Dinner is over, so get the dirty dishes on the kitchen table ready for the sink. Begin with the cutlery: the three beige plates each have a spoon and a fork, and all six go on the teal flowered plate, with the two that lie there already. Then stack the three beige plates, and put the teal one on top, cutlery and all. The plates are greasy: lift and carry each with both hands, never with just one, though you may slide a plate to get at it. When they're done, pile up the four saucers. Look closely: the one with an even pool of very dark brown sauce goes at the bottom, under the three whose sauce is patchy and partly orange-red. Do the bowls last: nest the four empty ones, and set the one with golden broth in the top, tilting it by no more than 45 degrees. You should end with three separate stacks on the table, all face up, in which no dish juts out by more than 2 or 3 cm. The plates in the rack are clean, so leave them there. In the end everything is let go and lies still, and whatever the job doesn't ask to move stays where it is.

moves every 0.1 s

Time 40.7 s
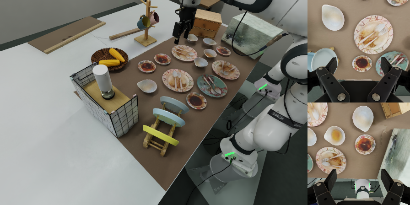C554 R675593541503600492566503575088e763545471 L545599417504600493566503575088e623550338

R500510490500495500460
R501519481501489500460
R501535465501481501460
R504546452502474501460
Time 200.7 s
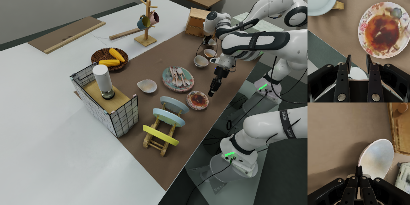C554 R645672554536583542553444564003e722566481 L600653376479583448533556576033e642544307

R499475498502497499498
R495463481503488498498
R492453464503480498498
R491457445502472499498
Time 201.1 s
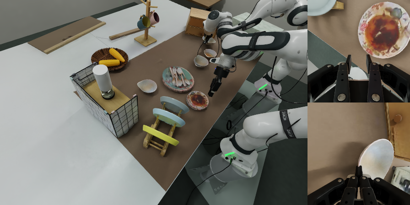C554 R641666551532582548544443569003e725564479 L600653376479583448533556576033e642544307

R493466433502467499498
R496476428502464499498
R499482429502462499498
R500485431501462499498
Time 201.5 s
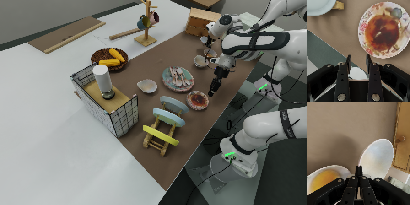C554 R635661533515581556520442579003e733556472 L600653376479583448533556576033e642544307

R500484433501462499498
R500483434501463500498
R499482435502463500498
R498482435502463500498
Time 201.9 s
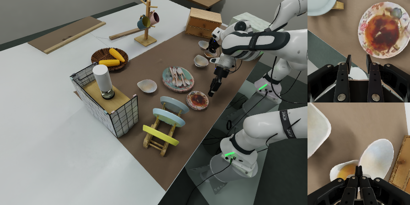C554 R630660509489582557484442580003e743550466 L600653376479583448533556576033e642544307

R497482435502463500498
R496482436502463500498
R495482436502463501498
R494482438502464501498
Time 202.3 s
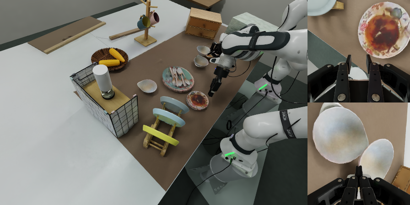C554 R626658488467582548454442568003e750548463 L600653376479583448533556576033e642544307

R494483439503465501498
R496494455503473501498
R499506470503481501498
R501517486502490501498
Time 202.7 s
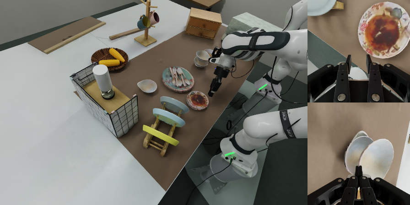C554 R625659474455581538437441551003e752547462 L600653376479583448533556576033e642544307

R500523496501496500498
R498521501
R496517503
R494507504500502502498
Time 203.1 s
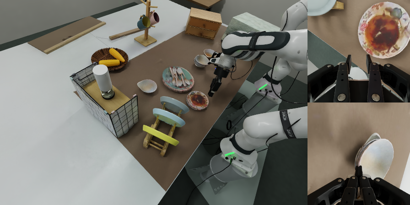C554 R626667472455581536434442548003e749548463 L600653376479583448533556576033e642544307

R493499505500502503498
R493496504500503503498
R494496504500503502498
R494495504500503502498
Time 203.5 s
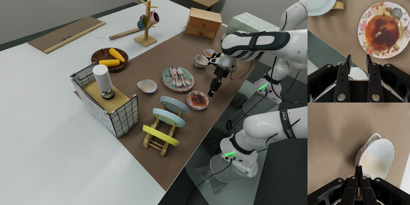C554 R626667472454581536435441548003e748548463 L600653376479583448533556576033e642544307

R494495504500503502498
R494495504
R494496503
R496497501
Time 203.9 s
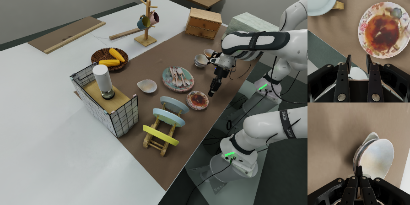C554 R625666473454581537437441550003e748548463 L600653376479583448533556576033e642544307

R498498500
hold
hold
hold
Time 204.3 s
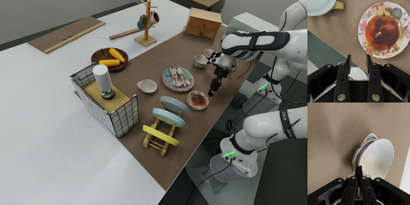C554 R625666473453580537437440550003e748548463 L600653376479583448533556576033e642544307

hold
hold
hold
hold
